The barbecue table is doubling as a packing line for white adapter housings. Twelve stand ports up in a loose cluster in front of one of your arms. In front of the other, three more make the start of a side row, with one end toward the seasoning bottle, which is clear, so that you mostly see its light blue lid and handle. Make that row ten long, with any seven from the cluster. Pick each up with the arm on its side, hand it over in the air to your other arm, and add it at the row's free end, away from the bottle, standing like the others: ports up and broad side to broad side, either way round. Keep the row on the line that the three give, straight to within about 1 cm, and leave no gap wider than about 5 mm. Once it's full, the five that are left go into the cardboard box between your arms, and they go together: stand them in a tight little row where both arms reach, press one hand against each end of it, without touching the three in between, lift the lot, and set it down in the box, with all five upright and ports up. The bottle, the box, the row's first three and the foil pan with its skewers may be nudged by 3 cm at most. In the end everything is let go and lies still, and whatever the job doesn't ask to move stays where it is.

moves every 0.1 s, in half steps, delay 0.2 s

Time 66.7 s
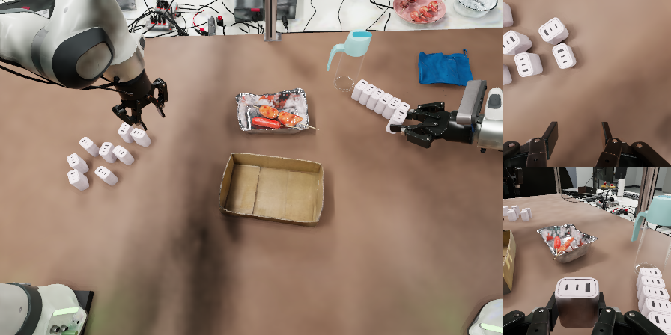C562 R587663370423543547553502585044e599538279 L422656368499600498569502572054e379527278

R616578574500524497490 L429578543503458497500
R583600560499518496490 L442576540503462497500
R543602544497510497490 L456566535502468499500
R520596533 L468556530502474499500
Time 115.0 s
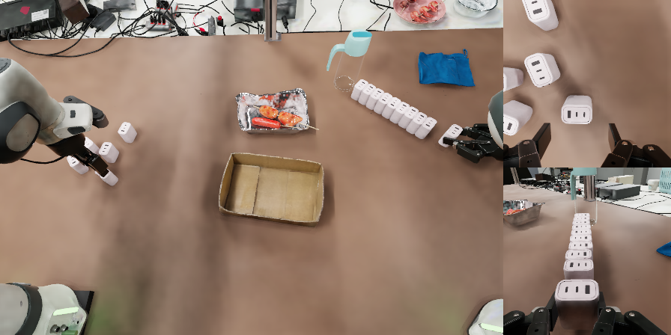C562 R629682369434545561569503573044e594565305 L384672342500600498586499450069e369523262

R490498498506496500490 L490506513503508500500
R492500497 L491506511
R496502495 L495506507
R496502495 L500504506
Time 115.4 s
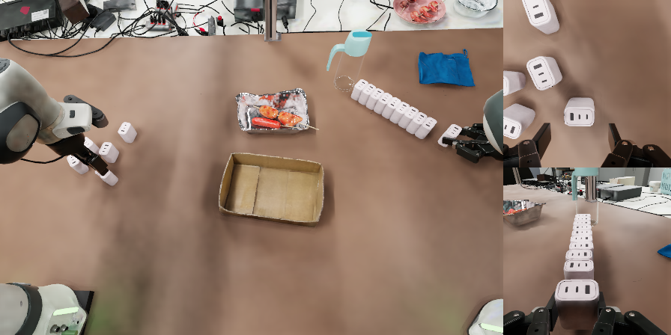C562 R629681370434544560568502573044e593566305 L383672343500600499585500448069e369523263

R497502497 L501502504
L501500504
L501498504
L501498504
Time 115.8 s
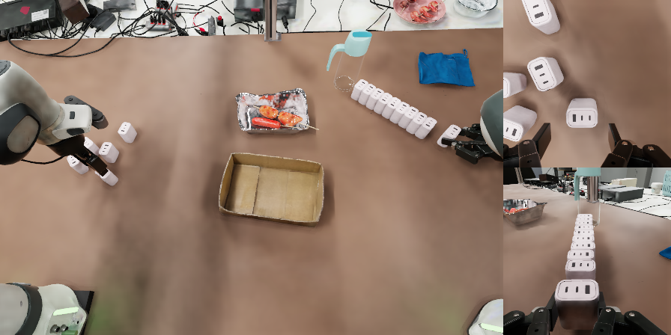C562 R628682369433544560567501574044e593567305 L382673344500600499585500447069e369523264

hold
hold
hold
hold
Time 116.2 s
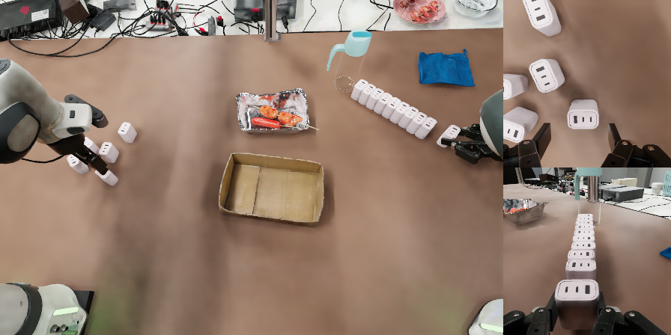C562 R628682369433544560567501574044e593567305 L382673345500600500585500447069e369523264

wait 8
R488506510 L503512497
R477514522 L505526496
R468520530 L506546498
R465526536e468528493 L508562501
R475524535e465532493 L507564505
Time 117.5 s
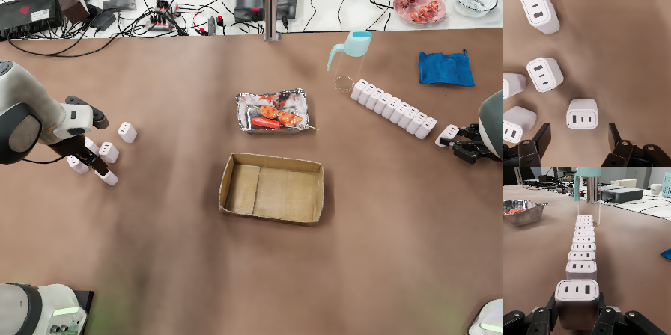C562 R626682370433543561567500574044e592567305 L382674344500600498584500446069e370523266

R484526530495502497490 L507560505
R493526522492502497490 L505542506
R500524516492502497490 L505524509
R506520513492502497490e476532500 L505510509
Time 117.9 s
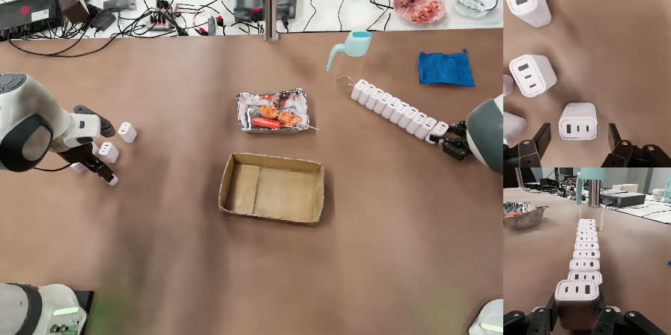C562 R621683373433541562567499574044e589569304 L383682343499600497584499446069e371525274

R507516515493502498490e476532500 L505502509507498499500
R506516513493502498490 L505500509507498499500
R505514512492500499490 L504502505
R505508509494500500490 L503504497
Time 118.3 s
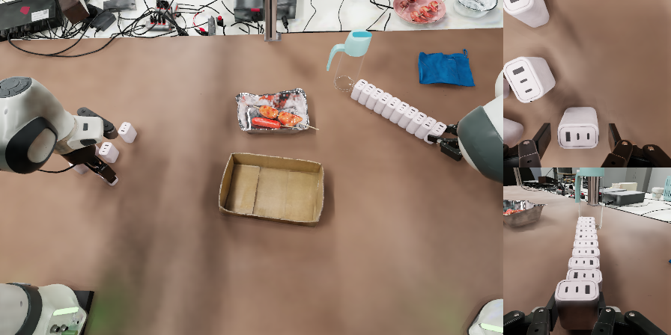C562 R621684374434542562568499574044e587571304 L383684344500600498584499446069e372526277

R505504509e479528497 L502504493
R504500505e479524494 L502502493
L502500496
R497498497500498500520 L500500497500500500460
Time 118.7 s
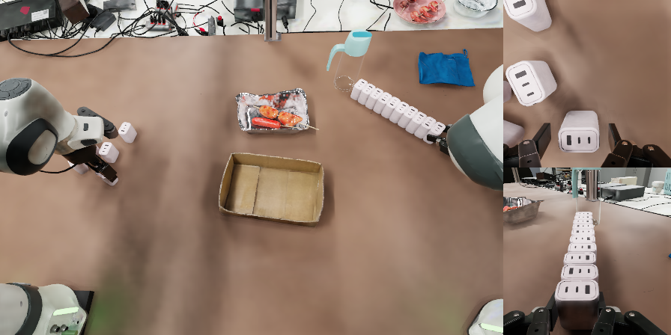C562 R622686375434544561568500573044e585574304 L383685345500600500584500446069e372526278

R497498497500500500520 L500498500500500500460
R497498497501500502520 L500498500500500500460
R499496498501500502514e493506498 L500498500500500500460
R502496499501502502505e493508498 L500498500500500500460
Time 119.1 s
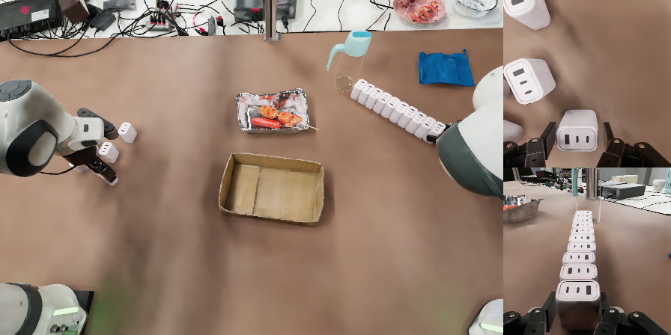C562 R622686376434545560568500574050e582577303 L383685344500600500585500447057e372526278

R503498497 L500498500500500500460
R508486491 L500480500500500500460
R511472485 L500462500500500500460
R516456481499500498500 L503442500500504500490
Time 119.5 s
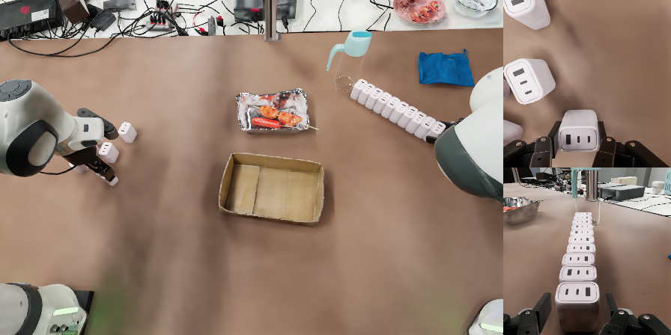C562 R622686376434544561568500573064e582578303 L383685344500600500585500447044e372526278

R517448477496500498500 L506426495497508500490
R515444471485498489500 L530426492496524501490
R515442469479498481500 L553432491497540500490
R515434469471498472500 L580450492497556500490
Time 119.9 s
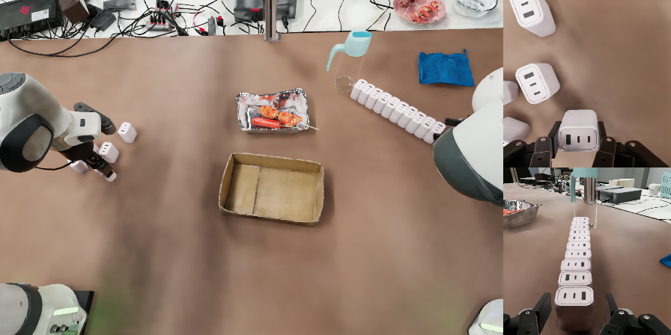C562 R625680375435545561568499573064e580577300 L384679345500600501584501446044e371525272

R518430466466500463500 L597466493496566501490
R518436466466502463500 L607484495493572501490
R519444467467502465500 L611494497493574501490
R522462470474502470500 L612504501493574501490
